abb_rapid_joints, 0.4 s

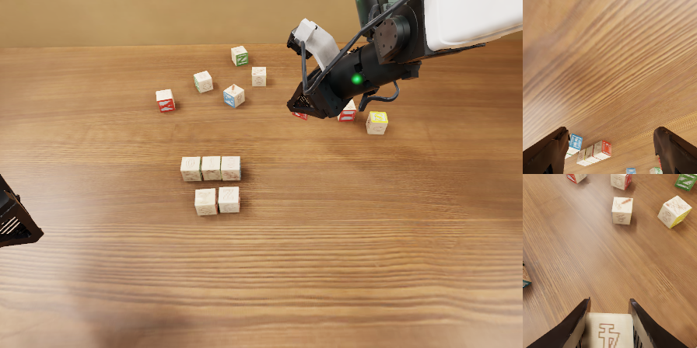R joints 13 113 71 -12 -30 -32, 446 -62 86, 39 59 -70, 82 -58 -4, 30. L joints 21 74 49 -61 13 -115, 214 292 110, 16 -19 -97, 70 71 -2, 62. Camera 10 9 442, 62 -1 -79, -2 -100 -1
T_ROB_R: MoveAbsJ [12.9,113.1,70.9,-11.7,-29.6,-31.6], vmax, fine, tool0;
T_ROB_R: g_MoveTo 29.7;
T_ROB_L: MoveAbsJ [21.0,74.3,49.1,-60.6,12.8,-114.9], vmax, fine, tool0;
T_ROB_L: g_MoveTo 61.7;

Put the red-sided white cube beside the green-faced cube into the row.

T_ROB_R: MoveAbsJ [12.7,112.2,61.9,-4.8,-41.6,-42.8], vmax, fine, tool0;
T_ROB_R: g_MoveTo 18.4;
T_ROB_L: g_MoveTo 62.4;
